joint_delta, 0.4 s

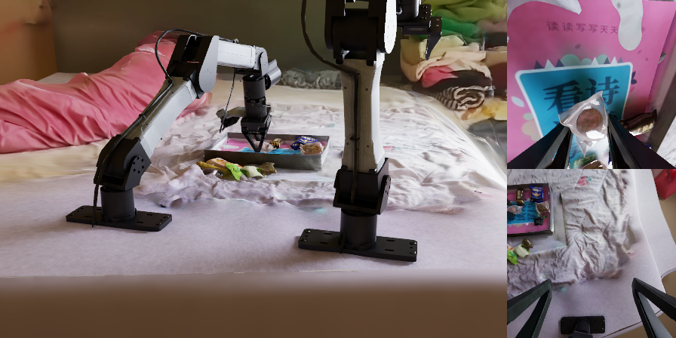R joints -12 76 99 -85 -5 -11, 268 -273 309, 48 -1 -88, -1 -100 1, 98. L joints -15 149 139 -67 -3 -108, 534 95 30, 22 -1 -97, 97 5 22, 42. Camera -917 -303 420, 92 26 -29, 27 -96 0

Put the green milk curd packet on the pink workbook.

R500500500500500500501 L499424503440539751508
